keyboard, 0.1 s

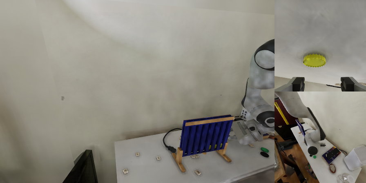R 601 495 609, -67 65 35, -47 -1 -88, 49. Camera 531, 0 31 95, 100 0 0

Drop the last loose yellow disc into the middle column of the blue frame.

> f3
